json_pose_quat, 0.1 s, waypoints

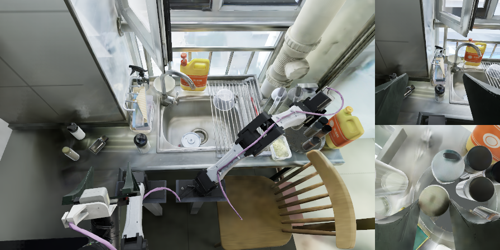R 304 -641 116, 44 -63 -64, -82 -57 0, 45. L -38 131 459, 98 11 18, 11 -99 0, 87. Camera -193 -47 962, 48 -3 -88, -3 -100 2
{"right": {"position": [0.304, -0.641, 0.116], "rotation": [0.196, 0.802, -0.421, 0.376], "gripper": 0.045}, "left": {"position": [-0.038, 0.131, 0.459], "rotation": [0.042, -0.639, -0.034, -0.767], "gripper": 0.087}}

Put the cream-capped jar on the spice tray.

{"right": {"position": [0.304, -0.637, 0.106], "rotation": [0.190, 0.806, -0.423, 0.367], "gripper": 0.000}, "left": {"rotation": [0.042, -0.645, -0.033, -0.763]}}
